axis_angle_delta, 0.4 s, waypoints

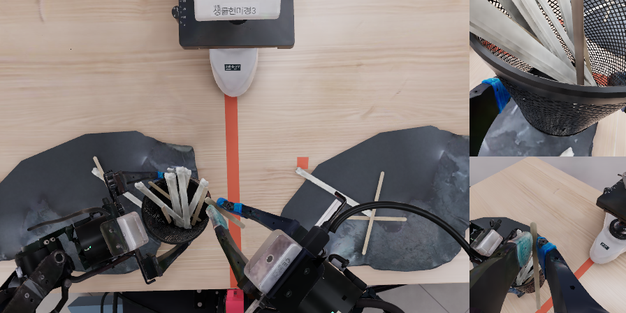R 252 8 291, 60 71 -37, 74 -67 -9, 5. L 237 72 83, 32 -88 -36, -94 -35 1, 85. Camera 299 -10 706, 1 0 -100, -4 -100 0

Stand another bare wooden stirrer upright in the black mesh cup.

right position: -0.8 5.0 -2.0; rotation: 0.80 -0.49 -0.33 17.2; gripper: 0.0
left position: -0.1 0.0 0.0; rotation: 0.36 -0.82 0.44 0.3; gripper: 4.4
